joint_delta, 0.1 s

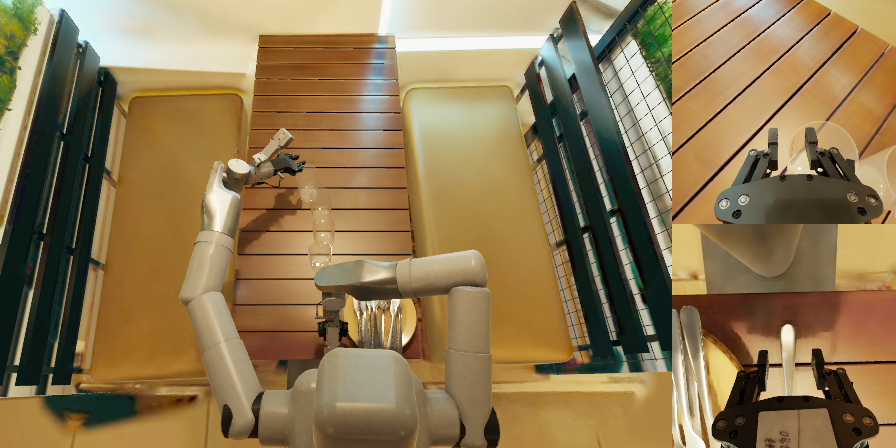R joints 103 2 -119 -100 26 -10 61, 193 55 59, -34 -1 -94, -5 100 0, 39. L joints -80 28 79 -36 -57 23 -44, 718 189 191, 59 -59 -55, -70 -71 0, 24. Camera 68 54 1231, 39 0 -92, 4 -100 1

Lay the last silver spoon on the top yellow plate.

R493499495501492502495499 L500500500500500500500501
